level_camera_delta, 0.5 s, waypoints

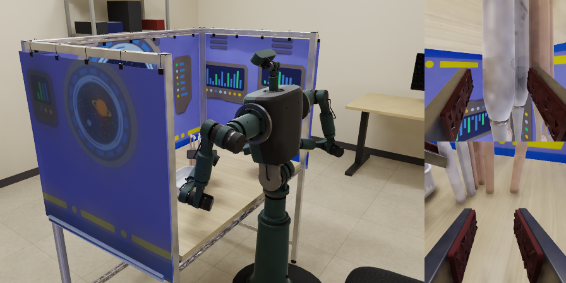R 131 763 1945, -88 39 28, 30 -1 96, 26. L -54 775 1898, 0 42 91, -100 1 -1, 39. Camera 885, 0 34 94, 100 0 0

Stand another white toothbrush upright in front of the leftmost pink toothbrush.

R500500500500500500499 L500469466499498501499
